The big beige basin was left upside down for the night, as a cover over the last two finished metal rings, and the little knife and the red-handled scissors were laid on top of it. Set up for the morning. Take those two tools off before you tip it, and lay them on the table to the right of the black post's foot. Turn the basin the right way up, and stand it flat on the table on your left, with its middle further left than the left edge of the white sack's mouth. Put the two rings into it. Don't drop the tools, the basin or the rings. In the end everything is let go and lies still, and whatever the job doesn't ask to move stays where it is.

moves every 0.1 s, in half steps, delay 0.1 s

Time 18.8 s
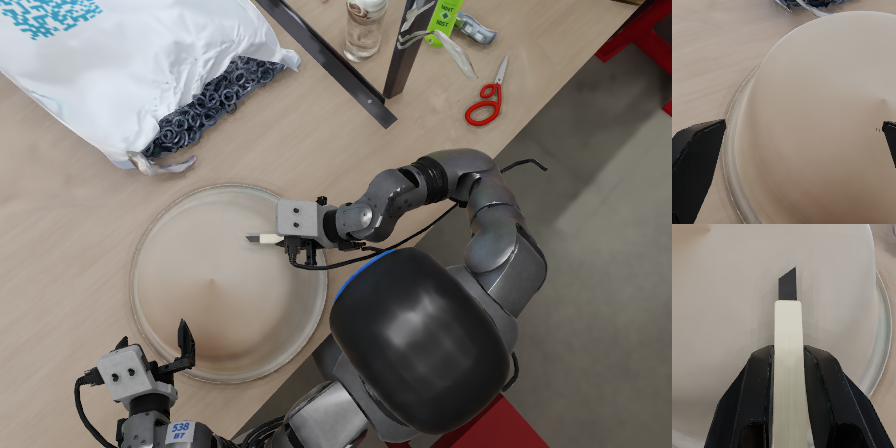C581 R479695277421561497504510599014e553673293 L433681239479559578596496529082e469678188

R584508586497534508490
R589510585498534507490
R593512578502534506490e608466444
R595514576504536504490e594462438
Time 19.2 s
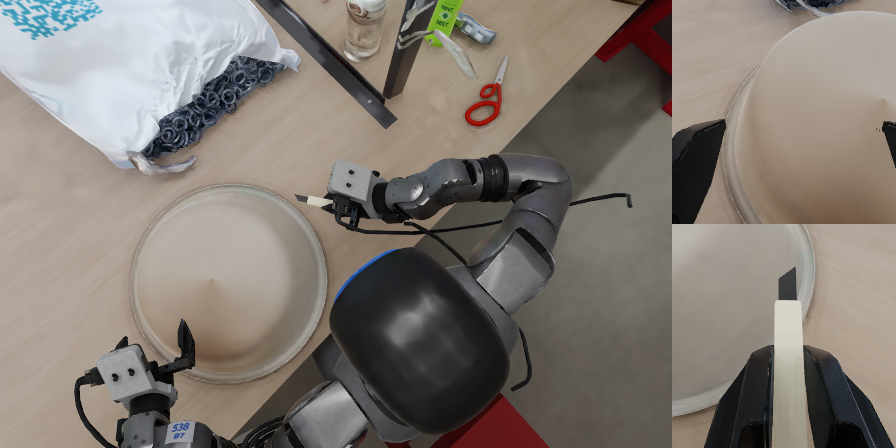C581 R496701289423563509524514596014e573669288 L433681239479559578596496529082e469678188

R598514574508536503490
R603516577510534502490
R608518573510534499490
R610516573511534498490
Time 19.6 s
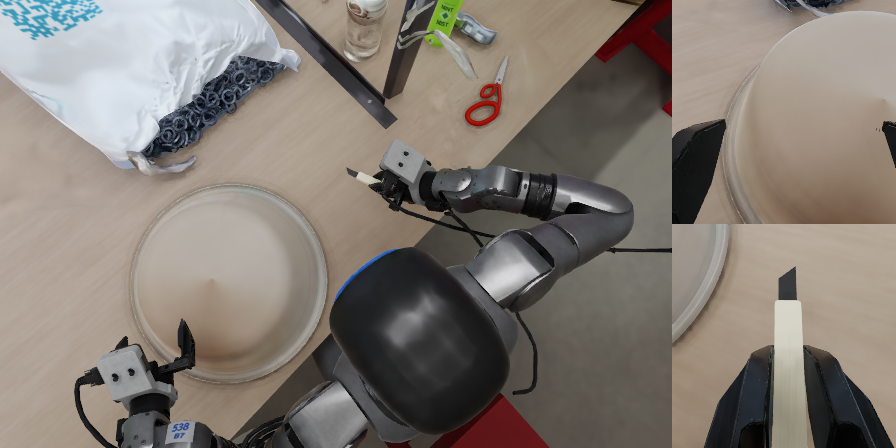C581 R519709301431566528548514586014e589661275 L433681239479559578596496529082e469678188

R613514570511532498490
R616516571513534497490
R617516575513534497490
R619516576512534495490
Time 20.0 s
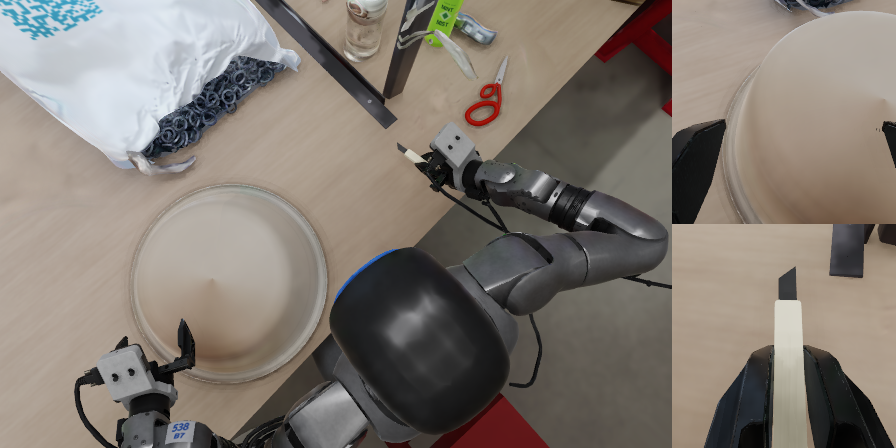C581 R540713312440567544566509574014e594657267 L433681239479559578596496529082e469678188

R606516593510536494490
R594518606512538492490
R552520622509536495490e469552541
R525524628507536496490e451560559
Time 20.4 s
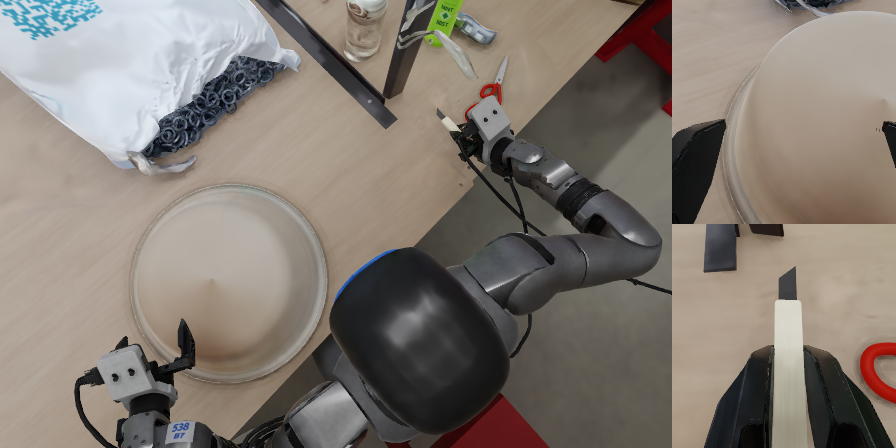C581 R553716328451565559579503561014e592661268 L433681239479559578596496529082e469678188

R501542619503530495490
R498558609501526489490
R508568573498520489490
R525570540498514489490
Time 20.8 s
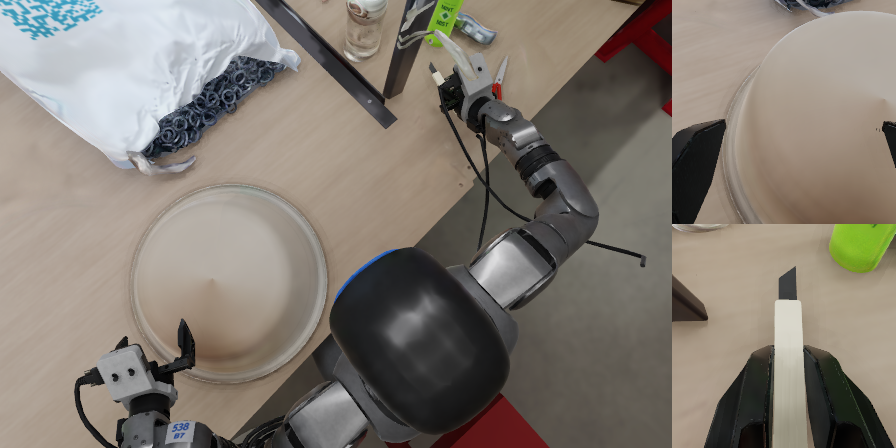C581 R548723352462562569589503546014e579672281 L433681239479559578596496529082e469678188

R530552513499506490490
R521528505502502493490
R514508504503500495490
R507500502
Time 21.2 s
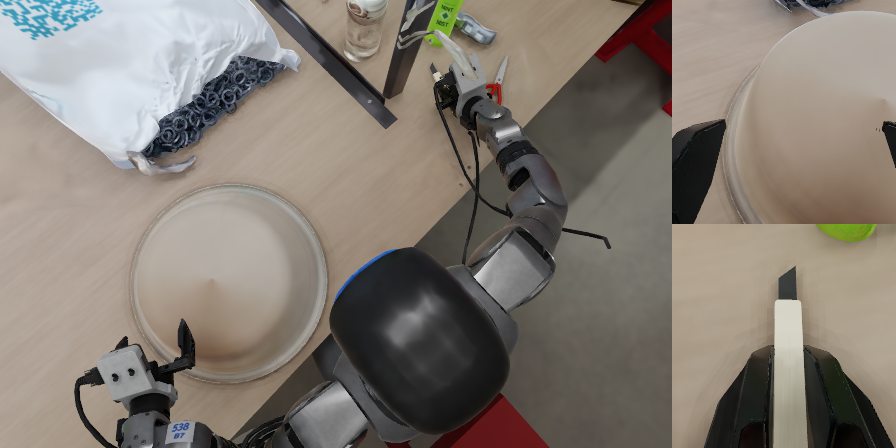C581 R551730354466564569590501543014e572675284 L433681239479559578596496529082e469678188

R507500499500500497515
R507500499500500497515
R507500499500498497512
R507500499
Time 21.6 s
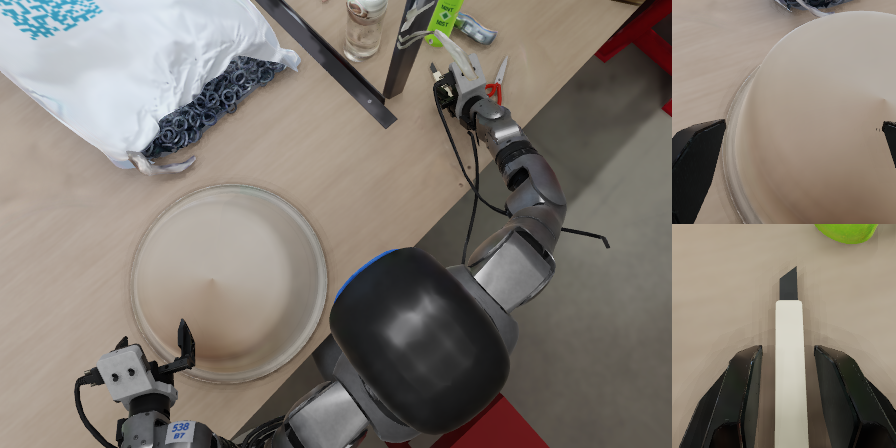C581 R551730354466564569590500544027e572675284 L433681239479559578596496529082e469678188

R508500501
R506500500
R504500502
hold
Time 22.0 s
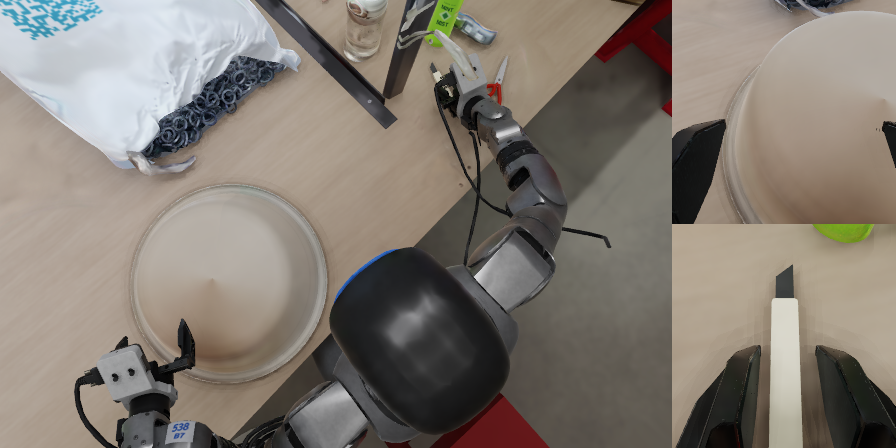C581 R551730354466564569590499544027e572675284 L433681239479559578596496529082e469678188

hold
hold
hold
R500488500 L476516494497494500491
R500476500 L454532487494488500491
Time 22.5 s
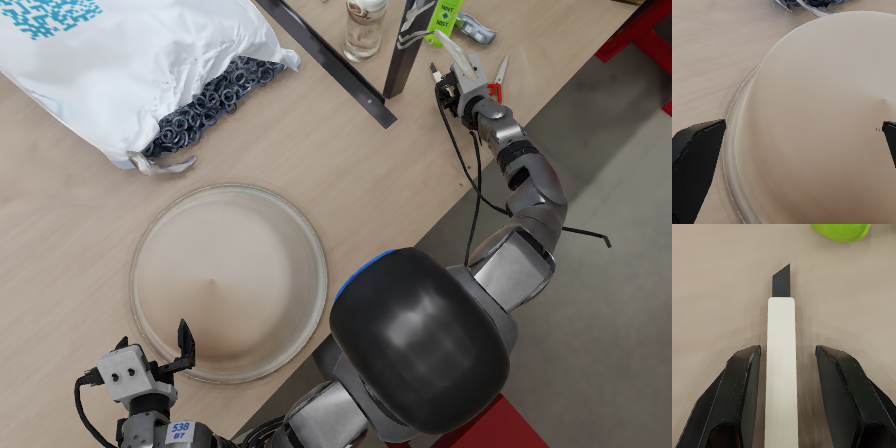C581 R552730354467565569590499544027e574674284 L432681238479559578596495529078e469678189

R496458496500500506500 L422556478490480498480
R492440499499500511500 L404570473489474499485
R490436477489498526500 L398584473486472499477
R491438457478496541500 L401592473483472499484
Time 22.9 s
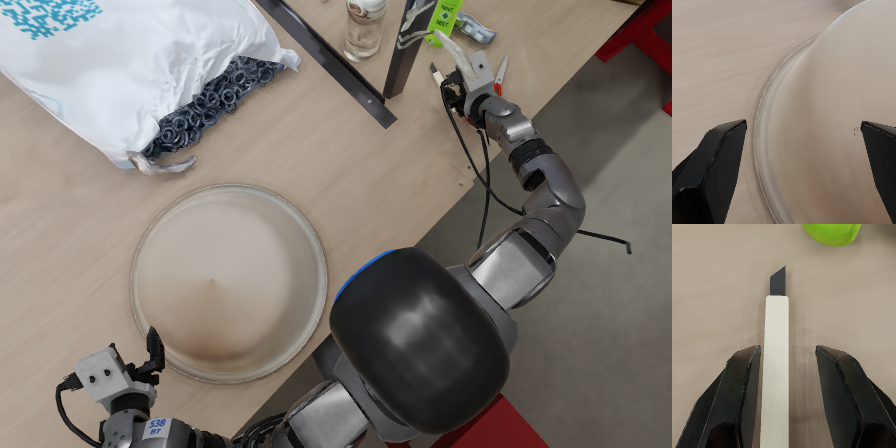C581 R554724351465567566589502545027e580671281 L417693234470564571590496543052e468679192

R490446429472494549500 L411600478480474499478
R488452417471496552500 L419608481479474497485
R486460403470496553506 L437620489479478495492
R487464402473496554506 L452626494481482493500
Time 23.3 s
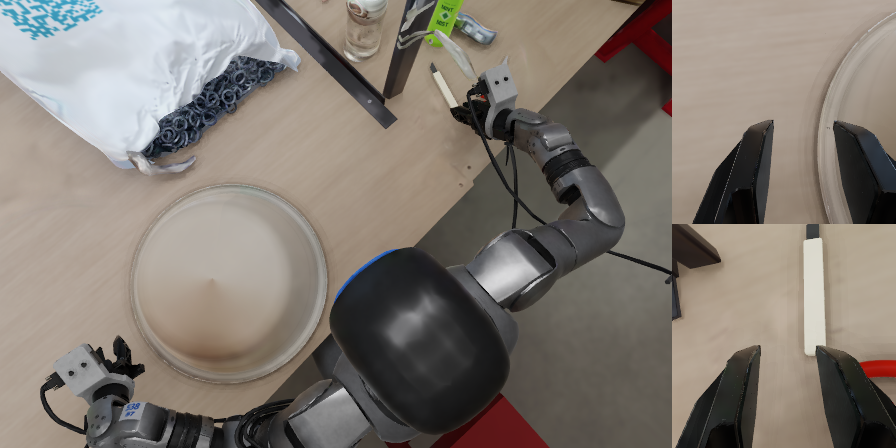C581 R555720333446569549584535543030e588665273 L403711231461572558582499557030e465680199

R489470395471498552505 L480614502485492492500
R491474390470498551500 L500598506491500492500
R491478385470498551500 L505562506496502496500
R493482383470500548500 L502532506
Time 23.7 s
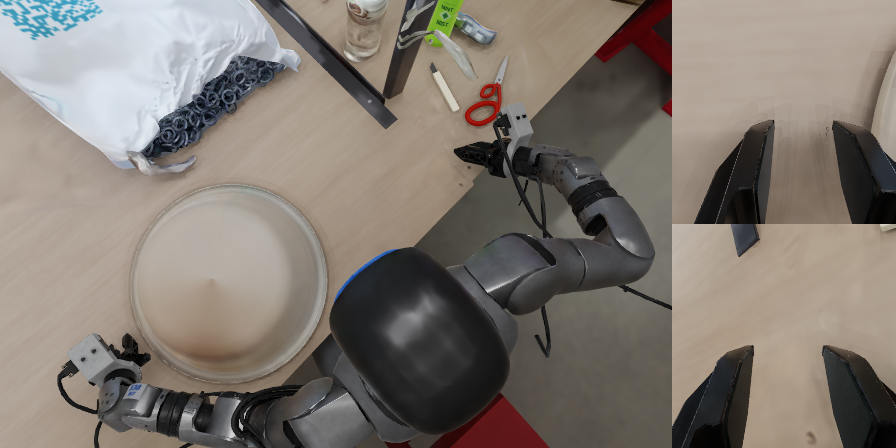C581 R555717311427559534569565533034e593662262 L401730231463578551579497561030e462680206

R492488379469500546505 L498512507
R489496373465500545505 L500510506
R485508372463500543500 L503510503
R485518369461500540500e485524450 L506510500
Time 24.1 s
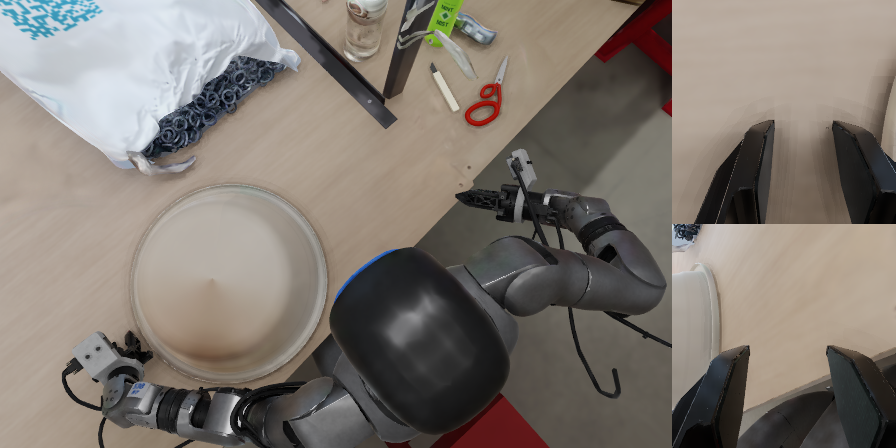C581 R553717289413543523547586518038e593662253 L400730232462576553580499560030e461680207

R474534381464500538500e475540460 L506510500
R467544393465500533500 L506510500
R467542427475500523500 L507510499
R474536453482500510500 L508510501
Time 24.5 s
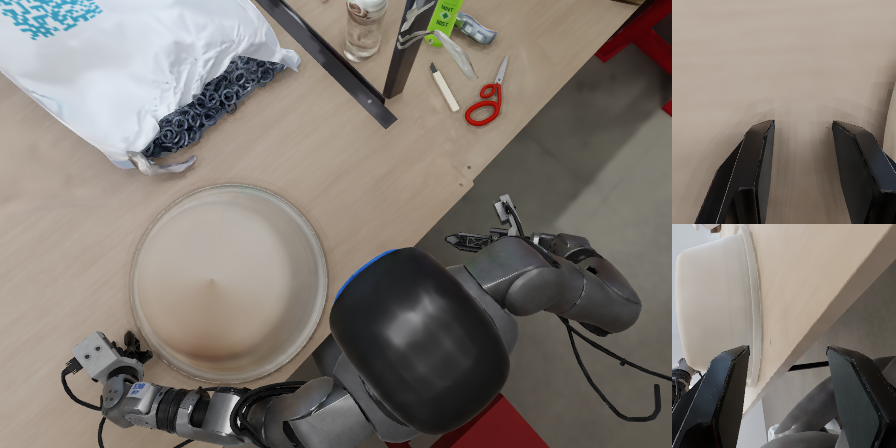C581 R546723272405526516527596500038e590668248 L400730232462576553580499560030e461680207

R489520475490500504500 L508510501
R497510484 L508508501
R503502489 L507508502
R501500492 L506508500
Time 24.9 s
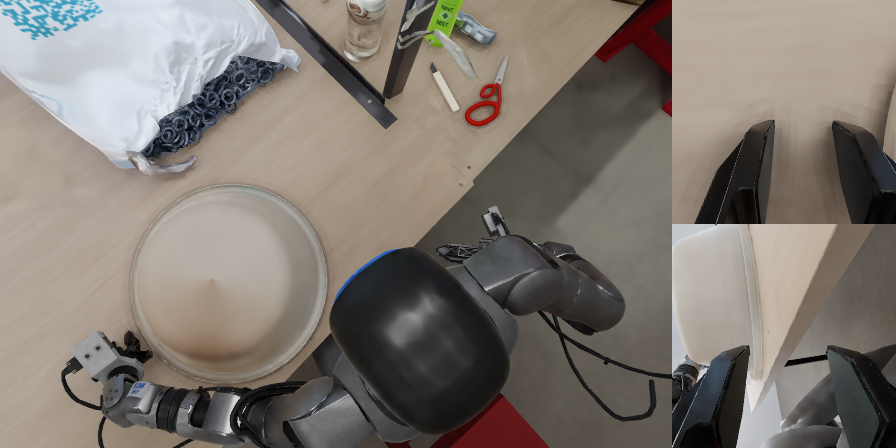C581 R545725270404526514525597497038e588672248 L400730232461576552580499560030e461680207

R502500493 L506508500
R502500493 L506508500
R502500493 L506506500
R502500496 L506506500
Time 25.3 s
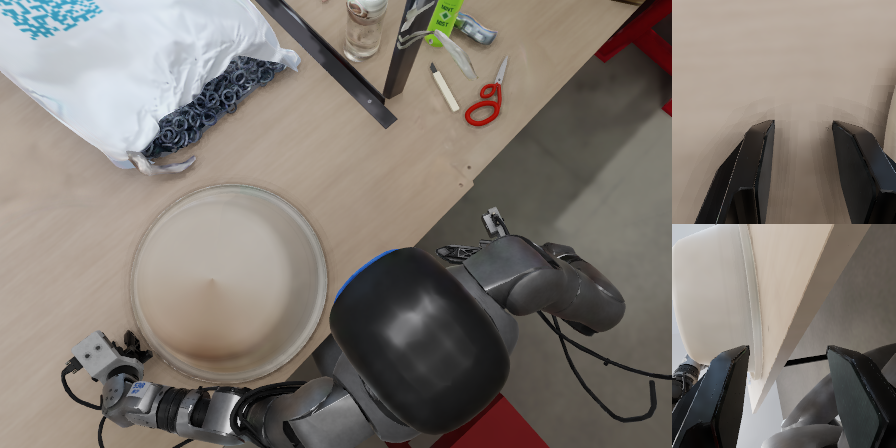C581 R545725269404526515525597496038e587672248 L400730232461576552580499560030e461680207

L506506500
L506506500
L506506500
L517502507
L528498513499502499500
L545496527499506499500
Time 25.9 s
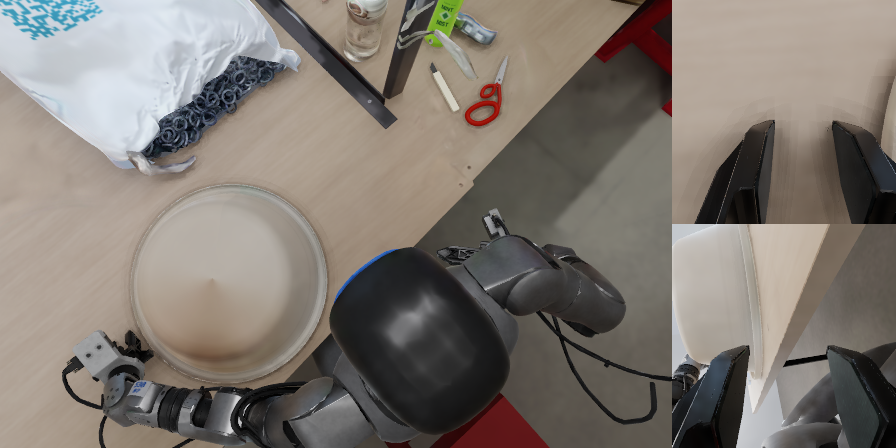C581 R545725269404526515525597496038e587671248 L402730233461577551580500560030e464682206

L557496537500508497500
L567496548501510499500
L571496552501512499500
L573496553501512499500
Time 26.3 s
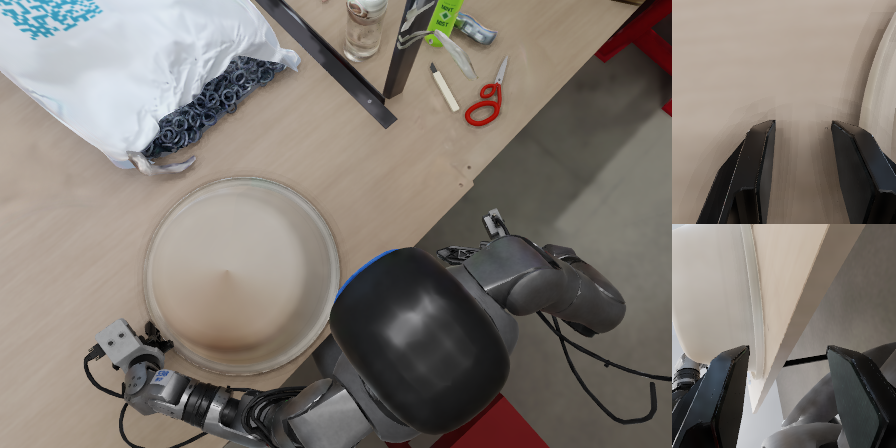C581 R545725269404526515525597496038e587671248 L412730239464577553582500557029e471688204

L574496550501512499500
L574496550501512499500
L574498550501512499500
L558498542500510500500
